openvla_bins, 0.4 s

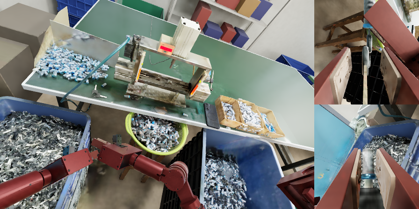R -205 132 516, -90 -28 33, 28 20 94, 12. L -212 169 482, 34 0 94, 82 -49 -30, 27. Base. Head -34 56. Camera 583, 31 -60 -74

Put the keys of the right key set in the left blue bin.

128 128 129 128 128 128 0 128 128 128 128 128 128 93 128 128 128 128 128
